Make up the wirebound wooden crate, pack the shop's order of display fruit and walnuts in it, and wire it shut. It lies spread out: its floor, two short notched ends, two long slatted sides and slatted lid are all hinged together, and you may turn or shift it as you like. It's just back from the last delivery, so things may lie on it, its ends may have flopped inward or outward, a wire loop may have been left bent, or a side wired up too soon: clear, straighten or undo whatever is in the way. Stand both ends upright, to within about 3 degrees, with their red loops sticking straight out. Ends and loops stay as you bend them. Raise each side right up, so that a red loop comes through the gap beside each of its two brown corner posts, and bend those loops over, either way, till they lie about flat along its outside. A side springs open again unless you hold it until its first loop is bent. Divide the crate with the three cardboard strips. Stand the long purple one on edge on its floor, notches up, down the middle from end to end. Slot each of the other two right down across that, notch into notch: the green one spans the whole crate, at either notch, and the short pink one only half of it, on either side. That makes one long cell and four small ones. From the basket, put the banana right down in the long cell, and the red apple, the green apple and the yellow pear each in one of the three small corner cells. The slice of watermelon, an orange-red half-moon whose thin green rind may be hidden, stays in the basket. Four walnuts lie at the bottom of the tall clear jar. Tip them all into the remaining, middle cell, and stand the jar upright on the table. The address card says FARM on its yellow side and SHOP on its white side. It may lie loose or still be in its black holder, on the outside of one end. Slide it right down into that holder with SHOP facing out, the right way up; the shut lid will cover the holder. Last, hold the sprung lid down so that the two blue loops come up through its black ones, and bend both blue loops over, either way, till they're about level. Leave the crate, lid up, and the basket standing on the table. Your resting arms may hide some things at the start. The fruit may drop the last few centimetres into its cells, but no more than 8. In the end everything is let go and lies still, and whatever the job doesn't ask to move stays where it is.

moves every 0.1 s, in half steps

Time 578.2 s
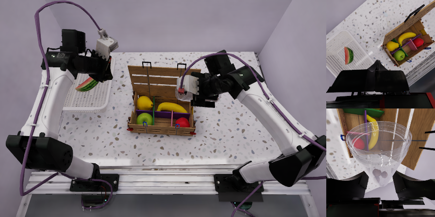C560 R541658356461584538502459591071 L452648373544570556579500438000

R474602478470484483490
R486600483476490481490
R494596490479496478490
R498590491482498479490
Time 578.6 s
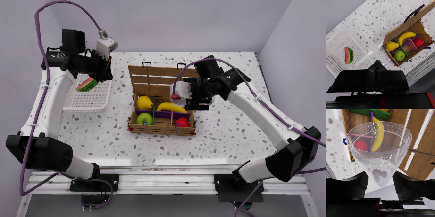C560 R536665355463587533495463593071 L452648373544570556579500438000

R502584490482500479490
R507580489482500479490
R511572485482500481490
R514572483482502476490
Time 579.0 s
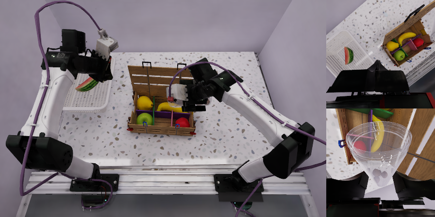C560 R534669357466588534492461592071 L452648373544570556579500438000

R516574481483502467490
R517574480483502464490
R519574479482504463490
R526566481485506463490
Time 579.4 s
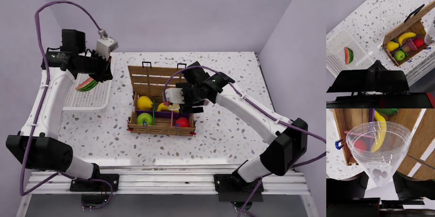C560 R533672357473590535488461591071 L452648373544570556579500438000

R529558481484506469490
R527554480482506473490
R526550478480506480490
R525550477479506481490
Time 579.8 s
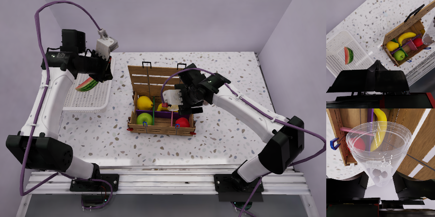C560 R533673358479591537486460591071 L452648373544570556579500438000

R523548475479506484490
R523548475479504484490
R522548474479504484490
R521548475479504484490
R521548475479504484490
R521548475479504484490
R521548475479504484490
R521548475479504484490
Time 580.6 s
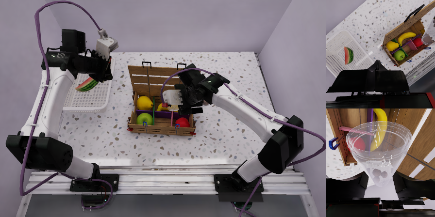C560 R534674358481591536486461591071 L452648373544570556579500438000

R521544475480504486490
R519532476484502487490
R516518481489502493490
R511510485493500495490
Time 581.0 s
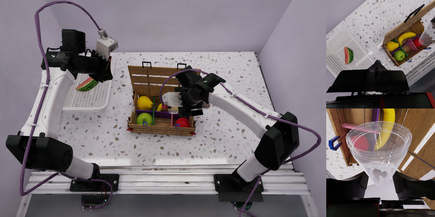C560 R535678356485594531486467593071 L452648373544570556579500438000

R510510487495500497490
R510510487495500497490
R510510487495500497490
R510510487495500497490
R510510487495500497490
R508508488495500497490
R508504491
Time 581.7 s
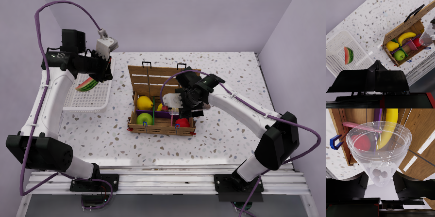C560 R536679355486595530486469594071 L452648373544570556579500438000

R503500495
hold
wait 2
R500500500499500496490
R500500500501500492490
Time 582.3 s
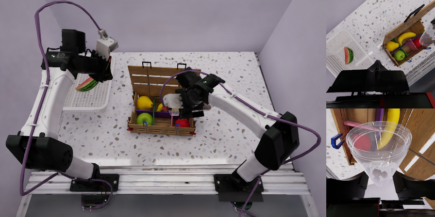C560 R536679354487595529485470594071 L452648373544570556579500438000

R496502501501498483490
R494502505503498476490
R491500511506496466490
R493496514509498461490
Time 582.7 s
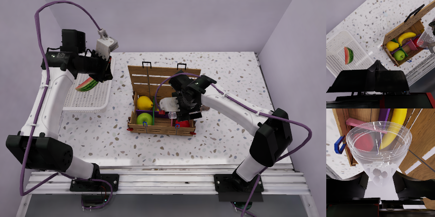C560 R534681354497596528479472594071 L452648373544570556579500438000

R496492514511498460490
R500492513509498461490
R506488513507498465490
R509488514505500469490
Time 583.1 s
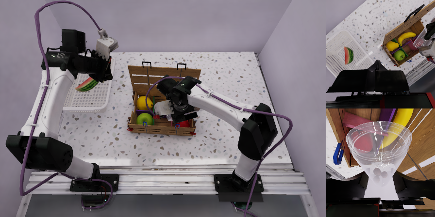C560 R532682354512594531472474592071 L452648373544570556579500438000

R507486512505498472490
R506488510504498473490
R503488510502498475490
R502488509502498475490
